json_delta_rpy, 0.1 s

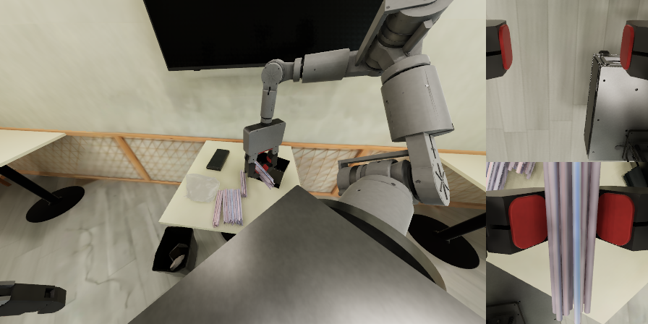R 451 -408 190, 0 0 -100, -17 -99 0, 3. L 459 420 173, -1 -4 -100, 0 -100 4, 106. Base. Head -38 42. Camera 121 -35 717, 58 -46 -67, -62 -78 0

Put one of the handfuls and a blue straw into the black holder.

{"right": {"position": {"x": 8.4, "y": -7.7, "z": 7.1}, "rotation": {"roll": 0.0, "pitch": 0.1, "yaw": 3.4}, "grip": 0.00}}
